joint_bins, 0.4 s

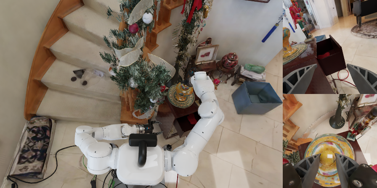R joints 19 -55 -56 -50 127 38 7, 669 -361 224, 50 4 -87, 8 -100 -1, 27. L joints 48 -53 6 -92 -25 -14 -1, 331 -148 76, 24 -92 -31, -95 -15 -28, 59. Camera -157 3 1382, 52 1 -85, 4 -100 1

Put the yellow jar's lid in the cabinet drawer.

142 134 126 116 127 134 125 0 128 128 128 128 128 128 128 176
